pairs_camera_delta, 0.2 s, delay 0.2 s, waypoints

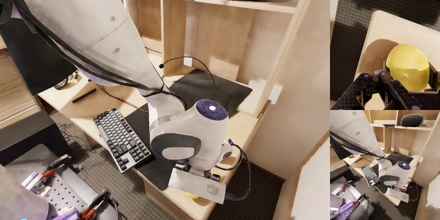R 96 260 604, -1 77 64, -93 -24 27, 56. Camera 619, -1 -76 -65

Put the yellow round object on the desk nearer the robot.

position x=+15 y=+3 z=+7 rotation rx=+0.3 ry=+0.6 rz=-1.0 grip=-40
